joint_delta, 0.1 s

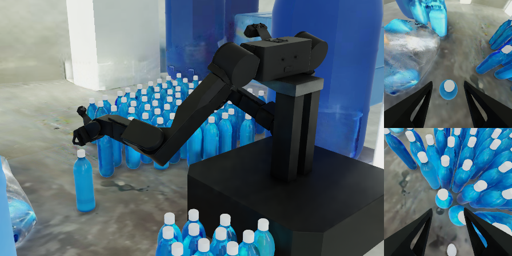R joints -16 4 10 -96 -9 9 67, 501 -124 307, 66 23 -71, 35 -94 2, 63. L joints 16 -46 -8 76 47 10 -35, 526 522 322, 81 18 -56, 24 -97 2, 63. Camera -976 1230 954, 71 -61 -34, -65 -76 0

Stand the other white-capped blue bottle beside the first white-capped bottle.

R487491506516500499512501 L471490504513502509487501
